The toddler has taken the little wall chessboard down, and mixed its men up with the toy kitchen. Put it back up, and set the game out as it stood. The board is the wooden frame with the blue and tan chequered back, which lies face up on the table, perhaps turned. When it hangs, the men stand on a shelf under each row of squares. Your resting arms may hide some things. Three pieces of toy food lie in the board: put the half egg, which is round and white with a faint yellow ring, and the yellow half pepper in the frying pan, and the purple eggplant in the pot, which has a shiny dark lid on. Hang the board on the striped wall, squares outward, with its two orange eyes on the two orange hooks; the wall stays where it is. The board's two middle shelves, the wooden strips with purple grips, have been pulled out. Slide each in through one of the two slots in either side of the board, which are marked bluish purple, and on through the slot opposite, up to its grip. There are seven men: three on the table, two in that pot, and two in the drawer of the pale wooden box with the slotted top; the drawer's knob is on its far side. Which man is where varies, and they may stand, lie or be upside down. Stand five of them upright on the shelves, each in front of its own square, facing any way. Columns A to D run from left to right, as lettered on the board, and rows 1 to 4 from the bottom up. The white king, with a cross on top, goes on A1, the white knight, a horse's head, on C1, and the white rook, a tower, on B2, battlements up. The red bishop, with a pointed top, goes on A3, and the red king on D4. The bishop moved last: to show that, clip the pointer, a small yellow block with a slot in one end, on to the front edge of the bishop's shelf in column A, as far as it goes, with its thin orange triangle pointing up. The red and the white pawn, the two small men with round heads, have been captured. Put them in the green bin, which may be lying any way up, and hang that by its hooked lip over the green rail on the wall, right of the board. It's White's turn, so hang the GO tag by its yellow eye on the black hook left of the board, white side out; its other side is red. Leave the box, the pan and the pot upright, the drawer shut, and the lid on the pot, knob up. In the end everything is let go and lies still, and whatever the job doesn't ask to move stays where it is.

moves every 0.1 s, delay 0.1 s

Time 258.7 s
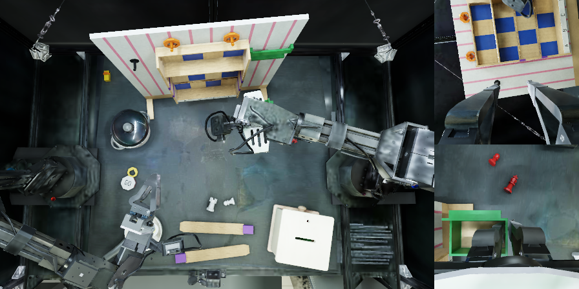C584 R539677281531595502515497401003 L471648250537513592493599489030

R511478514500479500498
R511479515500479499498
R510479517500479500498
R509480517500479500498
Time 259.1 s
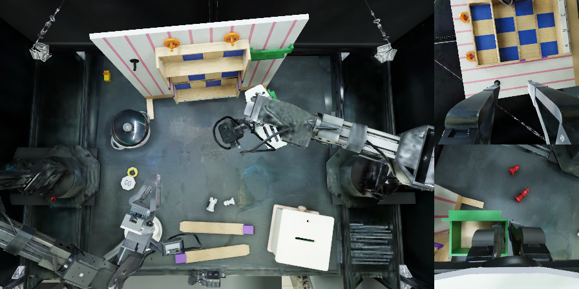C584 R542669285529595510542497409003 L471648250537513592493599489030

R508480518500480500498
R507480518500480500498
R505480518500479501498
R504481519500480501498
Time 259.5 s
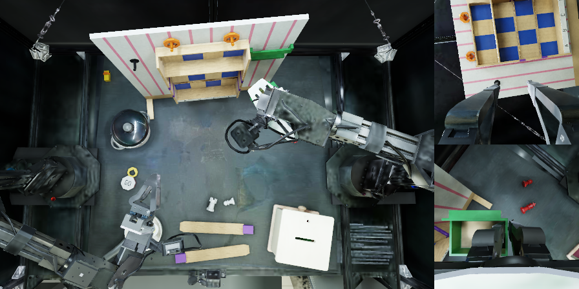C584 R545662289524596516565496424003 L471648250537513592493599489030

R503482519500480501498
R502483520500480501498
R501483520500479501498
R501484521500479501498
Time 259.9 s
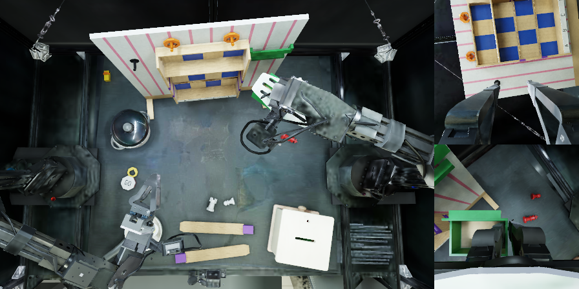C584 R546655294518596521583496445003 L471648250537513592493599489030

R500485521500480501498
R500485521500480501498
R499486522500480501498
R498487522500479501498
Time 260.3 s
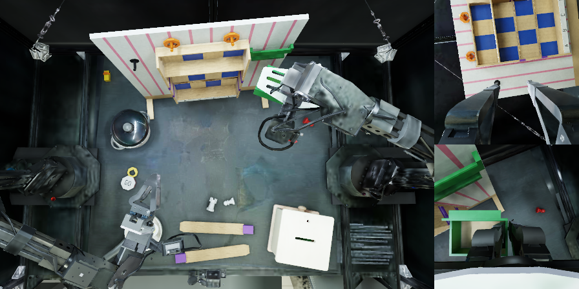C584 R547650300511596524595497470003 L471648250537513592493599489030

R498488522500480501498
R497490520500482501498
R497493517499486501498
R496495514499489501498
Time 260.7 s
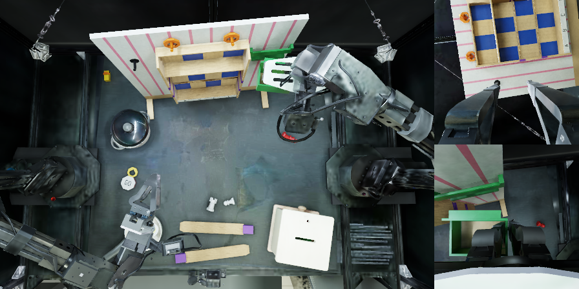C584 R546646305503597525600499493003 L471648250537513592493599489030

R497497513500491500498
R496499513500492500498
R496500513499492500498
R496499514499492500498
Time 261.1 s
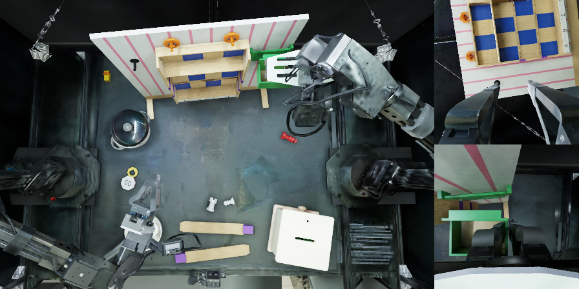C584 R546644307499597525600500505003 L471648250537513592493599489030

R496501513500494499498
R496504510
R497506508
R497507508
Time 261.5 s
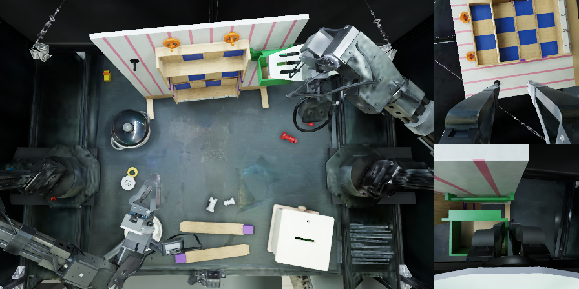C584 R545642309497597526599501510003 L471648250537513592493599489030

R497507507
R497507507
R497507507
R498507506
R497507507
R498507507
R497507507
R498507506
R497508507
R498507507
R497508507
R497507507
R498508507
R497507507
R497507507
R497508507
R497507507
R497507507
R497507507
R498506507
R498507506
R498505505
R498505505
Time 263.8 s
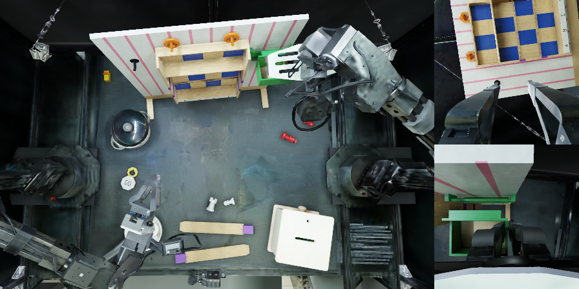C584 R545643309497597525599500510003 L471648250537513592493599489030

R498505505
R498505505
R498504505
R498504505
R498505505
R499504505
R499504505
R499504505
R498504504
R498504504
R499503504
R499503503
R499503503
R499502503
R499502503
R499503503
R499502503
R499503503
R499503503
R499503503
R499503503
R499504508499502499498
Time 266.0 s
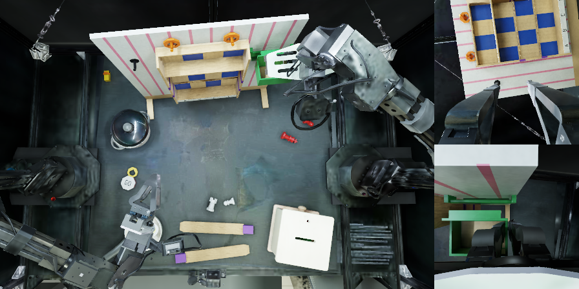C584 R545644310498597525599500510003 L471648250537513592493599489030

R499503514500504498498
R500502514500503498498
R500503511
R500501507
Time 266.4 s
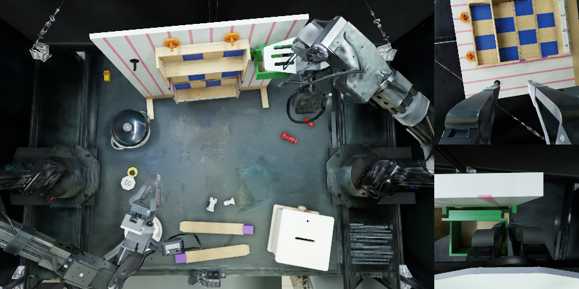C584 R544645314500597525600498508003 L471648250537513592493599489030

R500501503
R500503501
R500505502501501500498
R501509501
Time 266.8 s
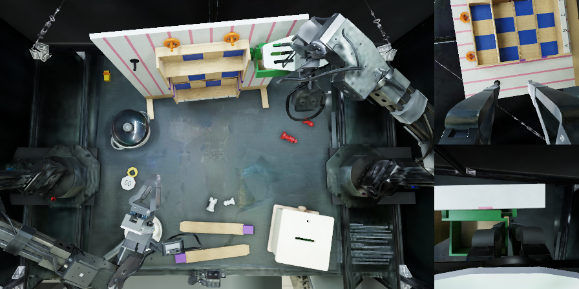C584 R544645314500597525600498508003 L471648250537513592493599489030

R501511501502501500498
R502510500
R502508500503501500498
R503507501505501500498
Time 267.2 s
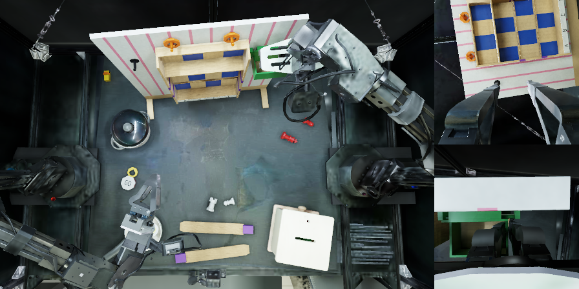C584 R544649315500596527600498508003 L471648250537513592493599489030

R503507501506501500498
R503505501504501500498
R503502500
R503501500
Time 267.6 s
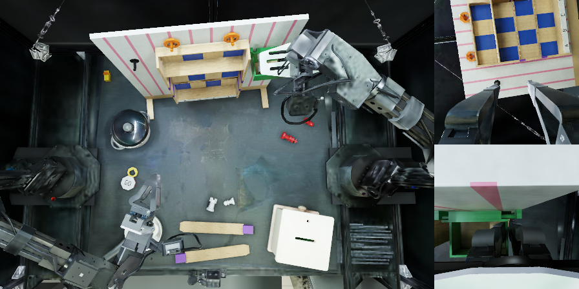C584 R543650315499595531600498508003 L471648250537513592493599489030

R504501500
R503500500
R504500500
R504500501
R504500500
R503500500
R503500500
R503501500
R503500500
R503500500
R503500500501501500518
R503501500501501500518
R503500500500501500514
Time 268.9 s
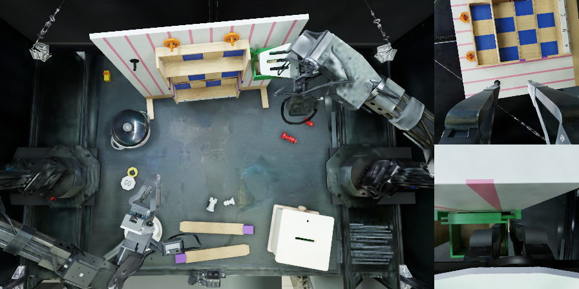C584 R544651315500595532600498508017 L471648250537513592493599489030

R502499499
R502499498
R501499498
R501499498
R502499498
R501499499
R501499499
R502499499
R501498498
R501499499
R501499498
R501499498
R501498498
R501498499
R501499499
R501499498
R501499499
R501486494
R501473490
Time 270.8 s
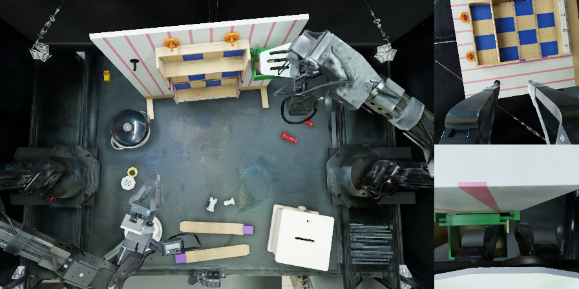C584 R544650315500595531600497507020 L471648250537513592493599489030

R501461486500502501500
R501458483500502502500
R506469484499509503500
R512481486499515504500
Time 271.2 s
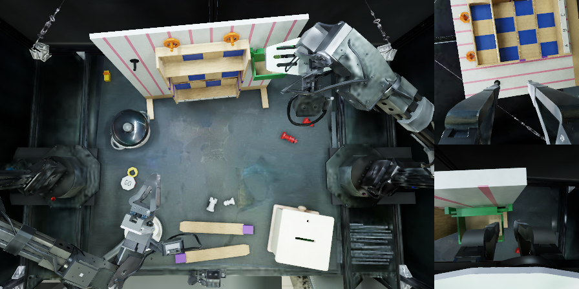C584 R546639311501595530600498501020 L471648250537513592493599489030

R515491488498519505500
R515496489498520506500
R517502489497520505500
R519505490497520504500
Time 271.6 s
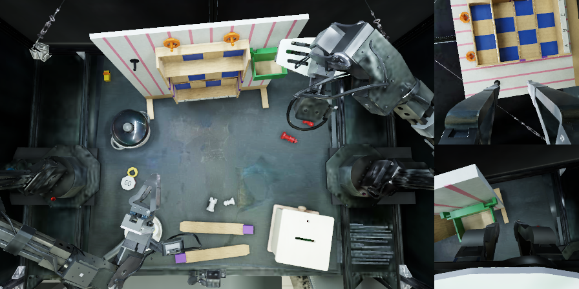C584 R551636308502596528597505476020 L471648250537513592493599489030

R519507490497521504516
R519510490496521504516
R518512490496520505510
R518513490496521505500
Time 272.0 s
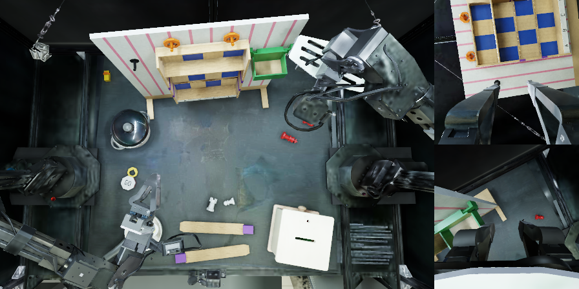C584 R558639305504597524587508452035 L471648250537513592493599489030

R518514491497521505500
R517516491497521504500
R517519490497520504500
R517520490496520505500
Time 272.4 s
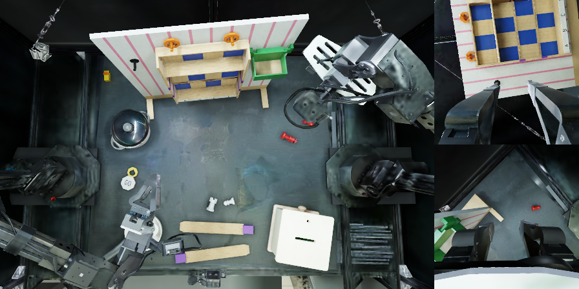C584 R564643302504598520570512430036 L471648250537513592493599489030

R517523491496520505500
R517524491496521505500
R516526491496521505500
R516528491496521504500
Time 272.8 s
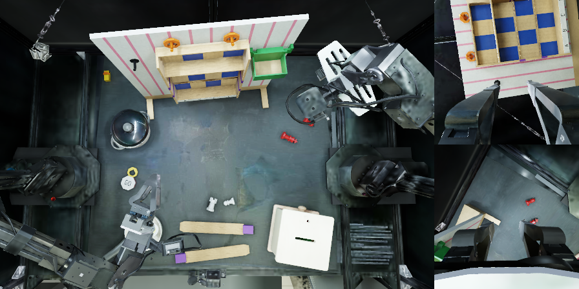C584 R571651299503599516549513414036 L471648250537513592493599489030

R516530491496521504500
R516532490496521505500
R516534491497521505500
R516535491497521505500
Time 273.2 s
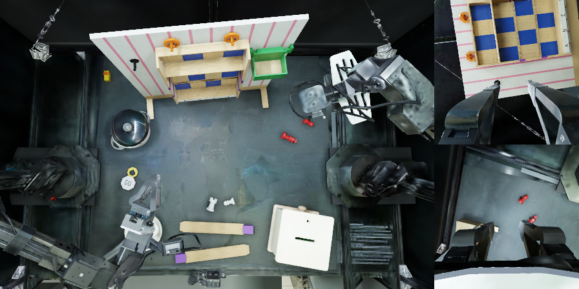C584 R577661297501599512524512404036 L471648250537513592493599489030

R516537490496521505500
R516538491496521505500
R517540491496521505500
R516541491496520504500
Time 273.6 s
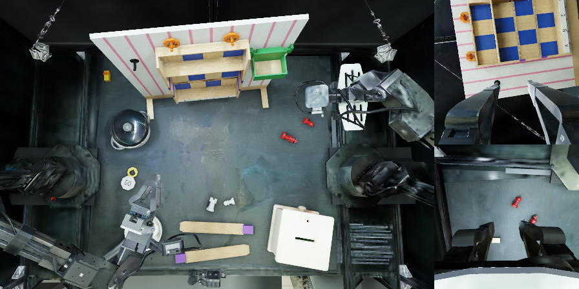C584 R583673294497600510497510400036 L471648250537513592493599489030

R510529493497513503500
R510529493497513503500
R511535492496516504500
R509530494496514503500
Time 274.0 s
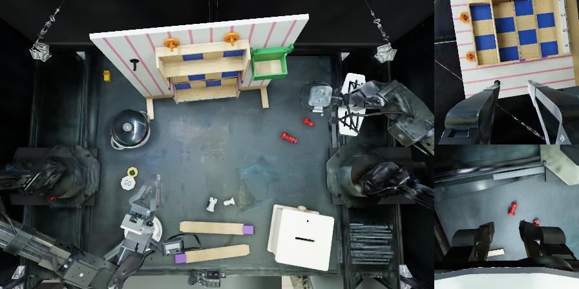C584 R588683292495600508479507403036 L471648250537513592493599489030

R509529494497513503500
R508529494497512502500
R508529494497512502500
R507525494497510502500
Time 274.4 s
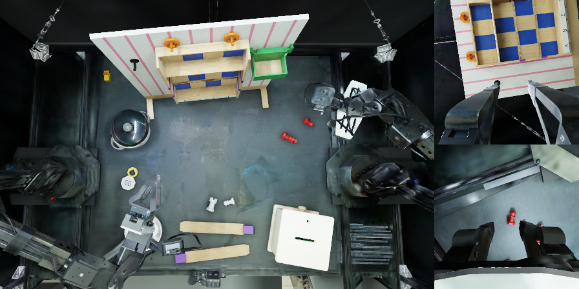C584 R591692291492599508464504407036 L471648250537513592493599489030

R506522495497508501500
R505519495497506501500
R504517496497505501500
R503515496497505501500
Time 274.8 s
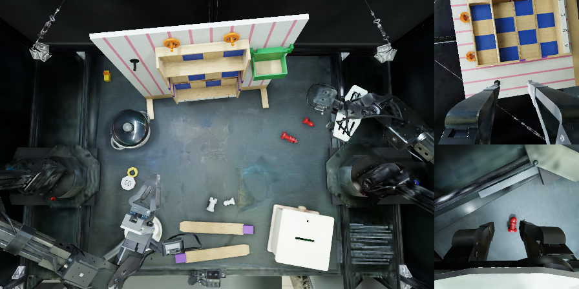C584 R593697290491599508457503410036 L471648250537513592493599489030

R502514496497504500500
R502514496497504500500
R503513496497504500500
R503512496497503500500
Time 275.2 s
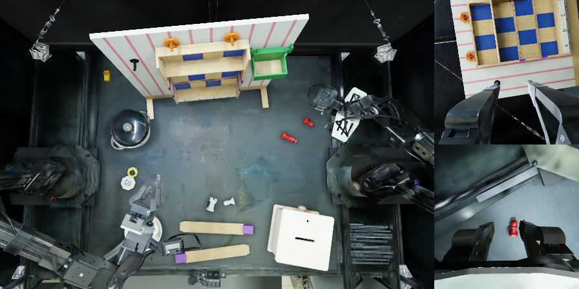C584 R594700290490599508454502411036 L471648250537513592493599489030

R502509496497502500500
R500507496
R500506497
R500505497
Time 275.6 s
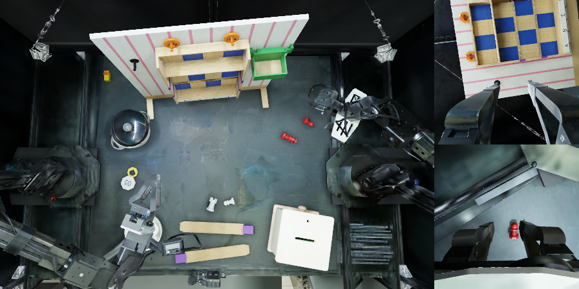C584 R594701289490599507452502412036 L471648250537513592493599489030

R500505497
R500505497
R500505497
R500505496
R501505497
R501505496
R501505497
R500505497
R500505497
R488508498498501500500
R476511498
R471516498498501500500
R472518500
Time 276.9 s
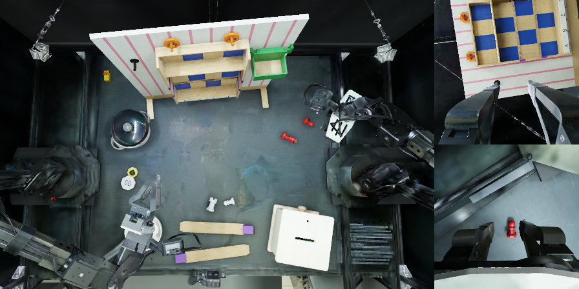C584 R589704289490599506450500413036 L471648250537513592493599489030

R482521501
R488522501
R494515501
R497515498
